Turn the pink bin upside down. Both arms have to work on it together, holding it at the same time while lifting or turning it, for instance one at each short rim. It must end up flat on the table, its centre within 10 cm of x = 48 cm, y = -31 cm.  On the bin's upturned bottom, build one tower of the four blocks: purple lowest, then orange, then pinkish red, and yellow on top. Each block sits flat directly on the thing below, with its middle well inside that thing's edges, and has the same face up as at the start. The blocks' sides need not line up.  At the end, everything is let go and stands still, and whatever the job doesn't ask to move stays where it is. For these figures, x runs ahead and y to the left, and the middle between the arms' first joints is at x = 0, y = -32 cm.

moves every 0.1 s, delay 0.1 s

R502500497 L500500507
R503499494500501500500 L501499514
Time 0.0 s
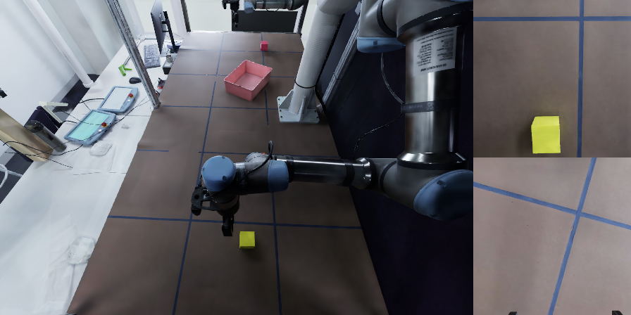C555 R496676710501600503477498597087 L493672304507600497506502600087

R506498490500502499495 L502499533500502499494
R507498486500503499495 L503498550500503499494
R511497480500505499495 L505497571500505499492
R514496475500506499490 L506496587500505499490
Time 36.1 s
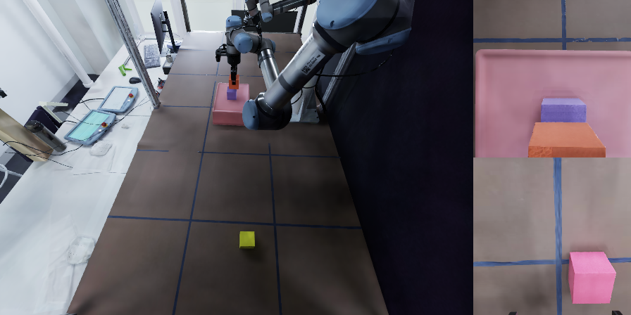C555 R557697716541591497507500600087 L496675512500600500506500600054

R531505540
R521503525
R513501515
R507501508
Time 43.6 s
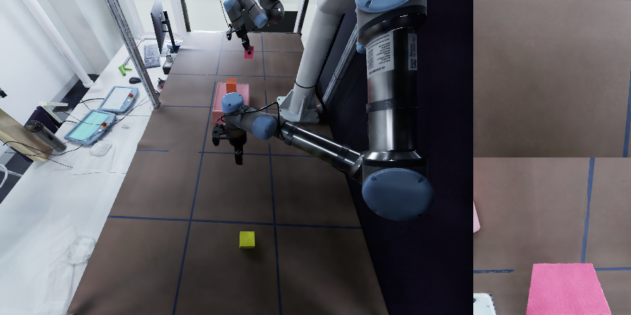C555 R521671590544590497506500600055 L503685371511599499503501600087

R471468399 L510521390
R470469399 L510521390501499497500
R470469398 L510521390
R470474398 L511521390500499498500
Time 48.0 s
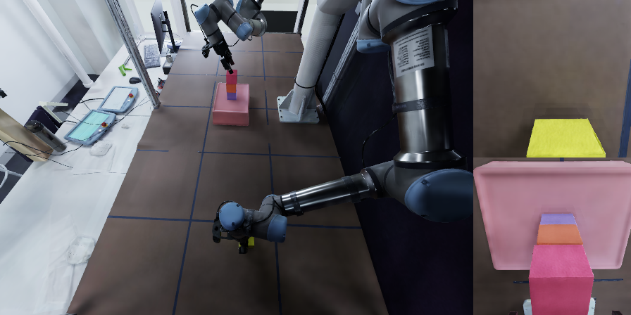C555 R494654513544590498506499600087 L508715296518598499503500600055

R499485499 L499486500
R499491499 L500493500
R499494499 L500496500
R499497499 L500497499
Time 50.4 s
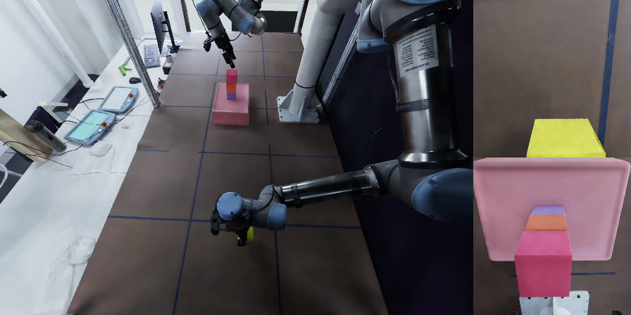C555 R498651520544590498506499600087 L506708304518598499503500600055

R544497589 L496464593
R547497595 L496462599
R548496597 L496461601
R549496598 L496461602500501500490
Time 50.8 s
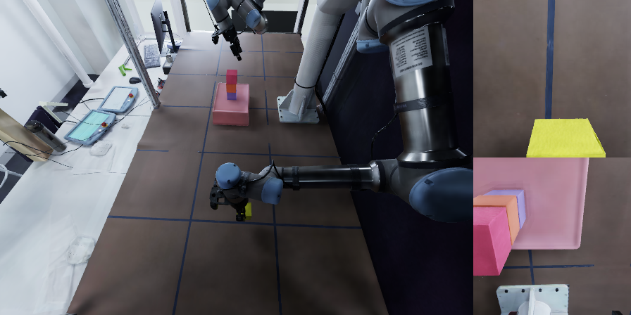C555 R509650542544590498506499600087 L505700327518598499502500600055

R549496598 L496460603
R549496598 L496460603
R547496593 L496460603
R545496588 L496460603
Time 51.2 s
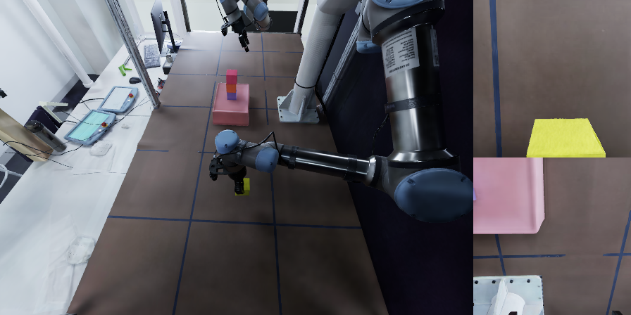C555 R520650566544590498506499600087 L504691352518598499503500600055

R536496571 L496460603
R529497556 L496460603
R519497536 L496460603
R511498522 L496460603
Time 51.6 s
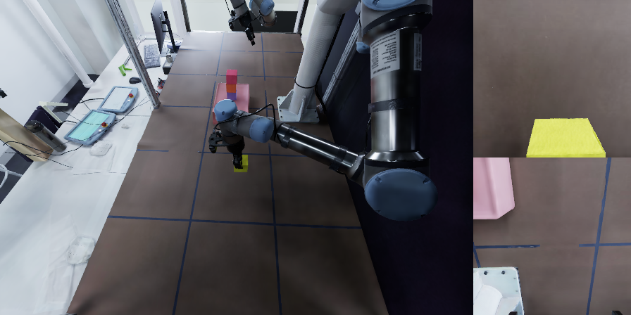C555 R529649582544590498506499600087 L503681377518598499503500600055

R506498511 L497460603500501500490
R502498505 L497460603
R501499502 L497460603
L496460603
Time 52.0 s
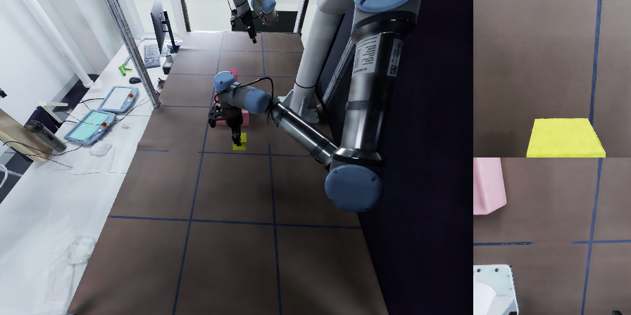C555 R531649585544590498506499600087 L502672402518598499504500600055

L496460603
L496459603
L496459603
L496459603500501500490
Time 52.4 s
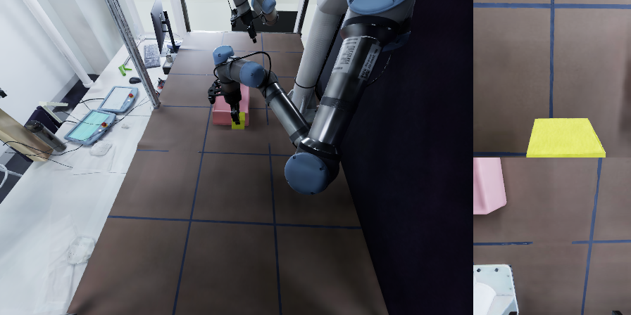C555 R531649585544590498506500600087 L500662427518598499504500600055

L496460603
L496460602
L496461603
L496462603
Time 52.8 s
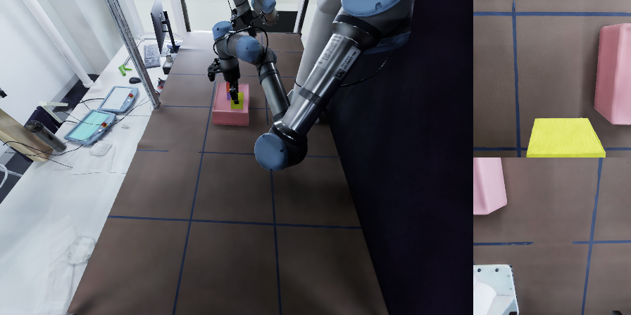C555 R531649585544590497506500600087 L499653452518598499505500600055

L496467604
L496472605
L496482606500501500490
L496489608
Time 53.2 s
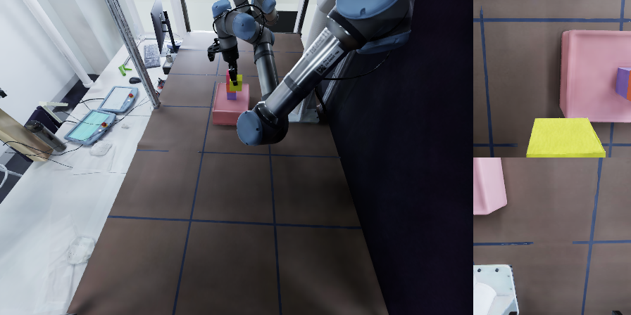C555 R531649585544590497506500600087 L498646477518598499505500600055

L496496603
L496500599
L497501580
L498501564
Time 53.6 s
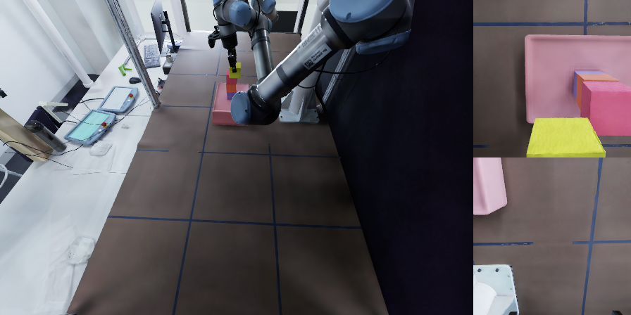C555 R531649585544590497506500600087 L497645501518598499506500600055

L499501542
L499500525
L499500513
L500500507
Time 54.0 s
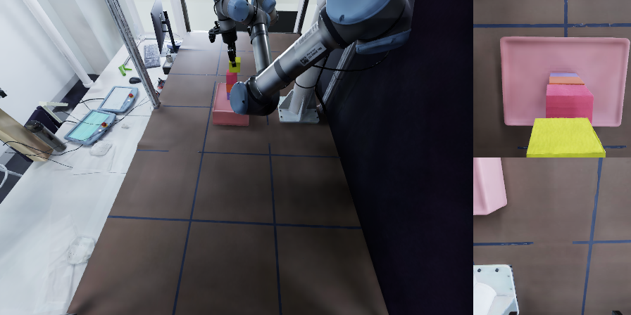C555 R531649585544590497506500600087 L497645511518598499506500600055

L500499503
hold
hold
hold
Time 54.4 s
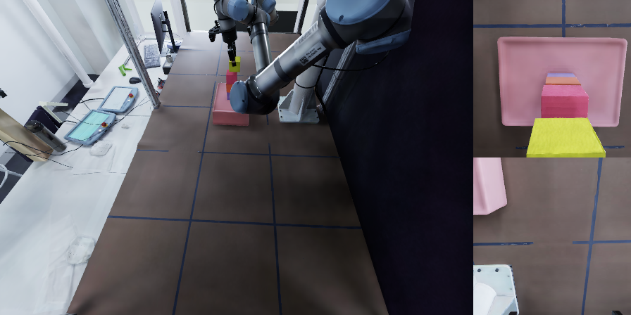C555 R531649585544590498506500600087 L497645512518598499506500600055

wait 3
L497503501
L494505502
L488511503
L484515505
L485517504
L487518503
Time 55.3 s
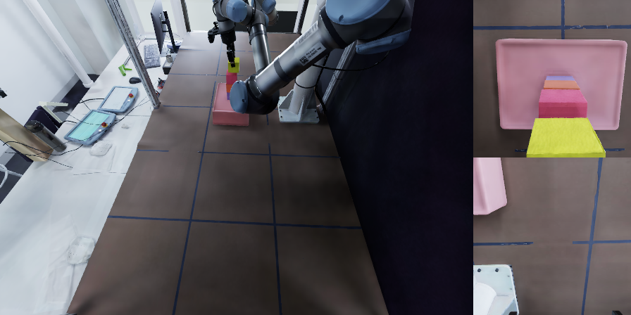C555 R531649585544590498506500600087 L494648513518598499506500600055

L491515502
L494514500
L497510499
L498507499
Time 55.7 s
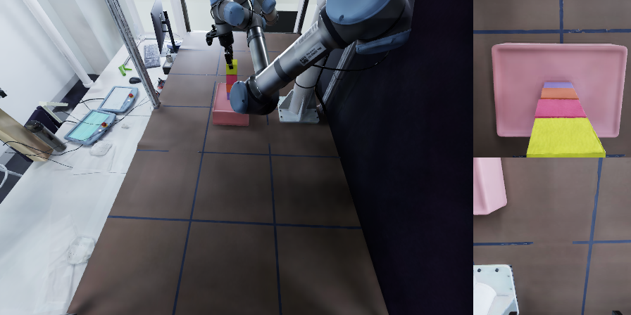C555 R531649585544590498506500600087 L492651513517598499506500600055

L499505499500500500533
L499503499500500500533
L500503499500500500533
L500502499500500500533
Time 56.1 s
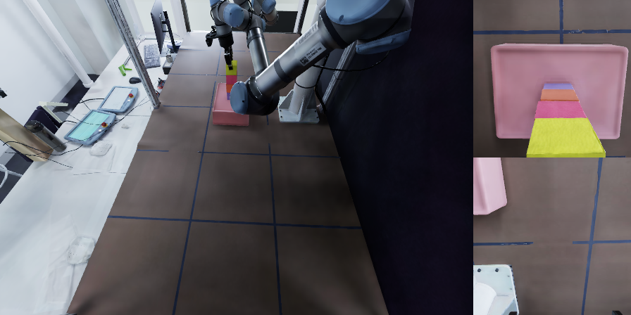C555 R531649585544590498506500600087 L492652513517598499506500600060

L500497499500500500527
L500490499500500500512
L501476499
L502462498
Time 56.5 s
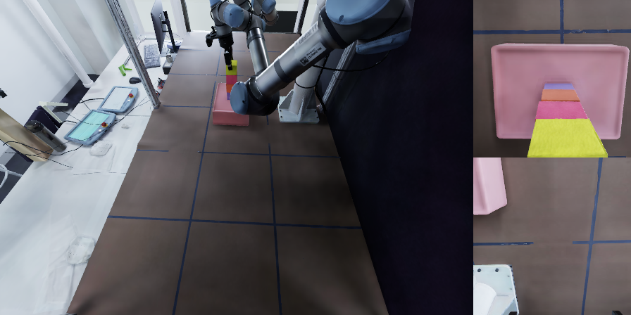C555 R531649585544590497506500600087 L492651513518598499506500600087

L508452490
L516448482
L530455466
L541463453
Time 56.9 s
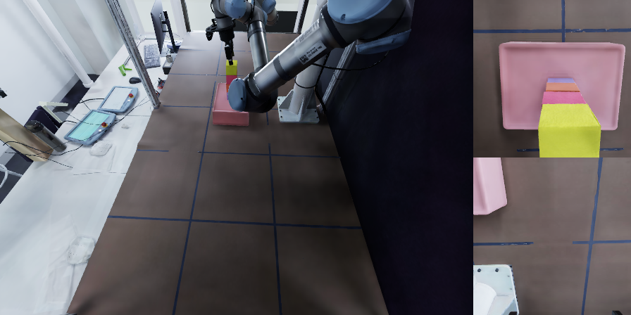C555 R531649585544590498506500600087 L495641510518598499506500600087

L552473441
L559481432
L559486432
L558490435
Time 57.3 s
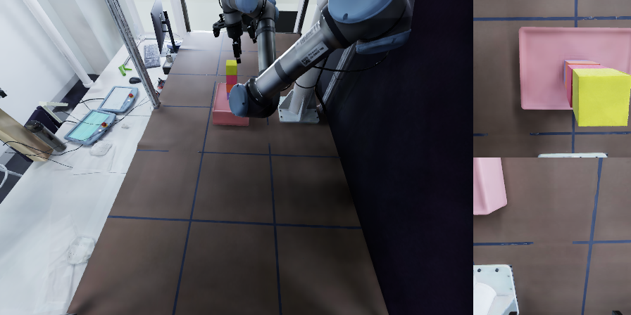C555 R531649585544590498506500600087 L507634496517598499506500600087

L548492446
L538494457
L525496472
L515498483
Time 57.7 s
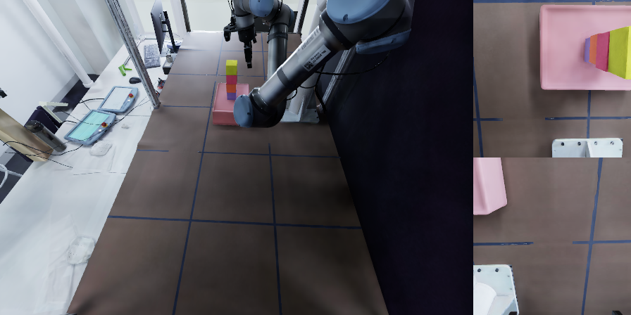C555 R531649585544590497506500600087 L518633483517598499506500600087

L508499491
L504499495
L502499498
hold
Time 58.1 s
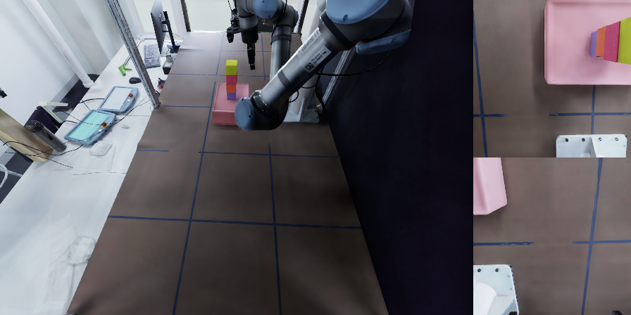C555 R531649585544590498506500600087 L520632481517598499506500600087

hold
hold
hold
hold
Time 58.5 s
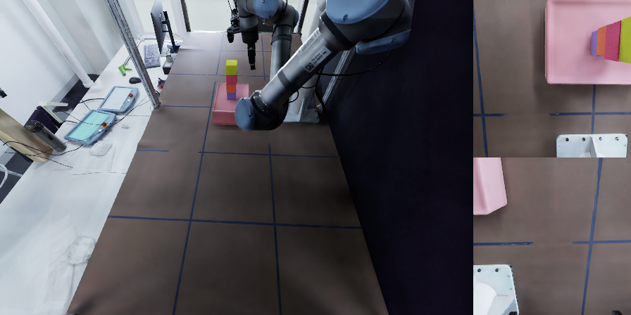C555 R531649585544590498506500600087 L520632481517598499506500600087

hold
hold
hold
hold
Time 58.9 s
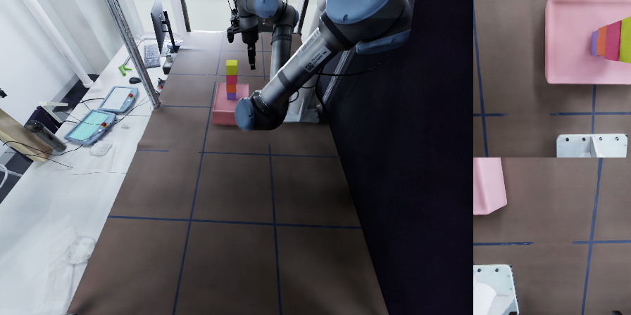C555 R531649585544590498506500600087 L520632481517598499506500600087

hold
hold
hold
hold
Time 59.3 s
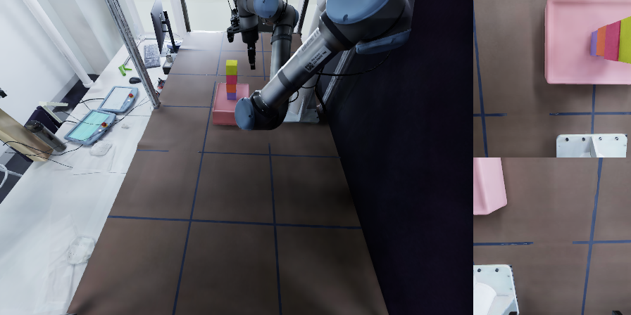C555 R531649585544590498506500600087 L520632481517598499506500600087

done
